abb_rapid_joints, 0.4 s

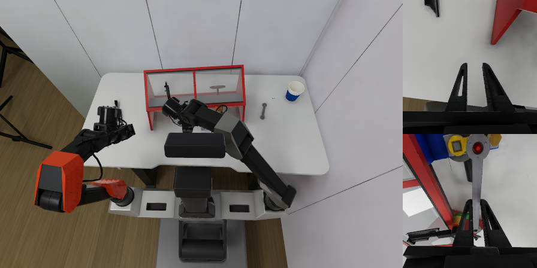R joints 58 139 -128 61 -21 148, 305 53 103, 50 6 -86, -87 6 -50, 11. L joints -8 73 -41 22 4 -23, 236 303 123, 62 1 -78, 22 -96 17, 21. Camera -194 -37 892, 48 3 -87, 4 -100 -2
T_ROB_R: MoveAbsJ [57.8,138.6,-127.8,60.9,-20.7,148.1], vmax, fine, tool0;
T_ROB_R: g_MoveTo 10.8;
T_ROB_L: MoveAbsJ [-8.4,73.1,-40.9,21.6,4.2,-22.6], vmax, fine, tool0;
T_ROB_L: g_MoveTo 20.6;

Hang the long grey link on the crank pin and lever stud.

T_ROB_R: MoveAbsJ [57.2,137.9,-123.8,57.4,-20.5,147.5], vmax, fine, tool0;
T_ROB_R: g_MoveTo 0.0;
T_ROB_L: g_MoveTo 20.4;
